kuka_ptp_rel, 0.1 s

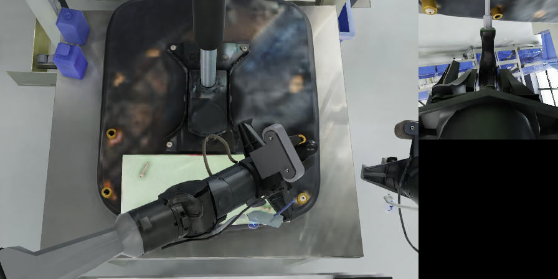R joints -6 55 -42 1 54 -1, 225 -321 127, 48 -6 -87, 12 99 0, 23. L joints -64 94 -68 33 9 -22, 234 -139 179, 46 -75 -48, 89 42 21, 25. Camera 27 3 919, 30 0 -95, -2 -100 0

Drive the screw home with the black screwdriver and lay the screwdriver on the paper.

R: GRIP(23.6)
L: PTP_REL {A1 -0.18, A2 0.24, A3 -1.90, A4 -2.18, A5 5.11, A6 2.17}
L: GRIP(0.0)
